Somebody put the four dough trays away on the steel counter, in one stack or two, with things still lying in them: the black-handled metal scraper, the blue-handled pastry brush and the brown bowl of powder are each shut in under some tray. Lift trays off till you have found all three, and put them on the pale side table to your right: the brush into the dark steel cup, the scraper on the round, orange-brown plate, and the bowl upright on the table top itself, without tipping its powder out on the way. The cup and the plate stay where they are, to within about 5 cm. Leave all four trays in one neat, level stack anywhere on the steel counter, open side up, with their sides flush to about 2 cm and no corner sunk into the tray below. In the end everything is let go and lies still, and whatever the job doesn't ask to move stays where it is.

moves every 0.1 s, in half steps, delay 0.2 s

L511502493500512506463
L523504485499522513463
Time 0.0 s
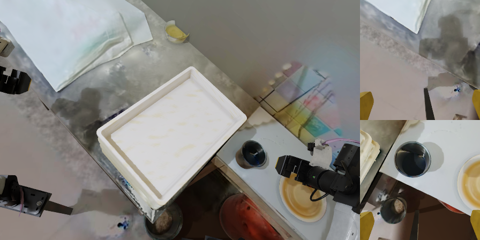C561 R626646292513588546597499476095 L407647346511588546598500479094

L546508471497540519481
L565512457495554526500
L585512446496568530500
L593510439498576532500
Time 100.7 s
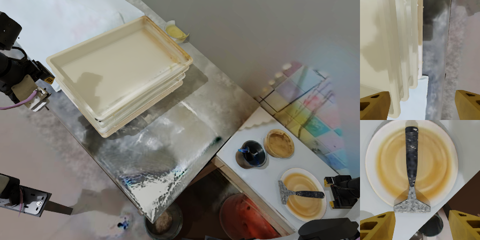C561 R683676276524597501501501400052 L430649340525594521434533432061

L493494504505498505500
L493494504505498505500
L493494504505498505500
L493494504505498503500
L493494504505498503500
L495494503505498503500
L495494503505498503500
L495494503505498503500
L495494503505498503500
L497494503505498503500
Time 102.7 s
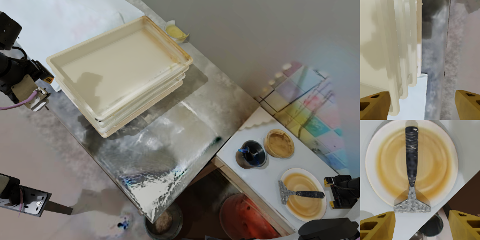C561 R683676276524597501501501400052 L429650341524595522434532432061

L499492502
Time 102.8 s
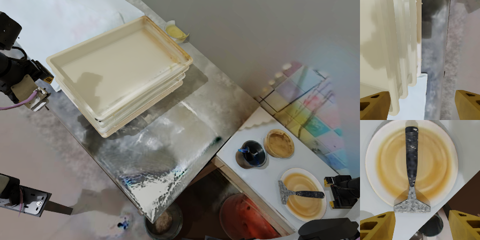C561 R683676276524597501501501400052 L429650341524595522434532432061

done
